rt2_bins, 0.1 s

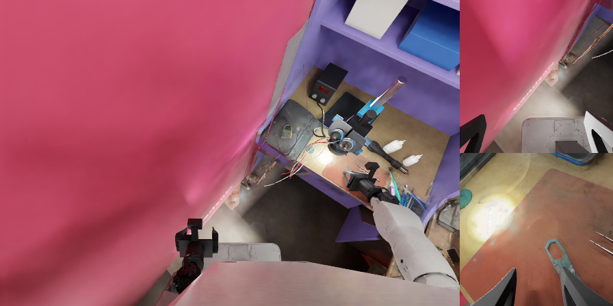R 467 -470 29, 76 18 -63, 3 -97 -23, 39. L 214 162 161, 65 0 -76, 0 -100 0, 89. Base. Camera 162 60 992, 38 0 -92, 1 -100 0

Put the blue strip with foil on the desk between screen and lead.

0 128 127 128 126 126 141 139 128 128 128 128 128 128 3 128 128 128
